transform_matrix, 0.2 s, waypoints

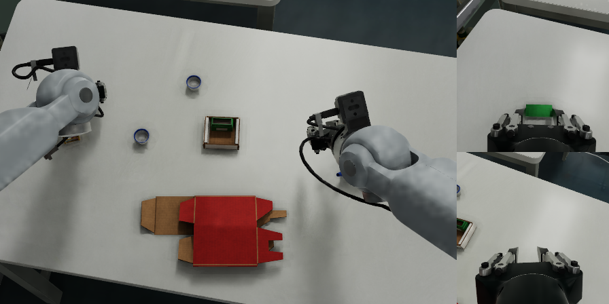R 624 -183 99, 54 19 -82, 34 -94 1, 31. L 708 282 13, 49 11 -86, 23 -97 0, 43. Camera 104 -50 1204, 38 3 -92, 7 -100 0
right matrix: 0.774 0.338 0.535 0.624 0.281 -0.941 0.188 -0.183 0.567 0.005 -0.823 0.099; gripper: 0.031
left matrix: 0.842 0.228 0.490 0.708 0.197 -0.974 0.114 0.282 0.503 0.000 -0.864 0.013; gripper: 0.043

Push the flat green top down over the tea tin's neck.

right matrix: 0.773 0.339 0.536 0.624 0.282 -0.941 0.188 -0.183 0.569 0.006 -0.823 0.099; gripper: 0.033
left matrix: 0.844 0.224 0.487 0.706 0.192 -0.975 0.115 0.280 0.501 -0.004 -0.866 0.039; gripper: 0.035
